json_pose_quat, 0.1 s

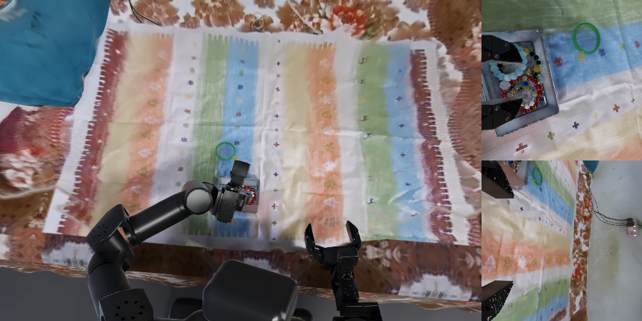R 372 -227 198, 94 14 -30, 16 -99 3, 82. L 463 52 72, 42 -10 -90, -22 -98 0, 20. Camera 54 33 1357, 38 1 -92, 8 -100 2
{"right": {"position": [0.372, -0.227, 0.198], "rotation": [0.037, -0.803, -0.071, -0.591], "gripper": 0.082}, "left": {"position": [0.463, 0.052, 0.072], "rotation": [0.025, 0.969, -0.107, 0.221], "gripper": 0.020}}

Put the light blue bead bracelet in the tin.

{"left": {"position": [0.460, 0.053, 0.088], "rotation": [0.017, 0.969, -0.083, 0.234], "gripper": 0.022}}
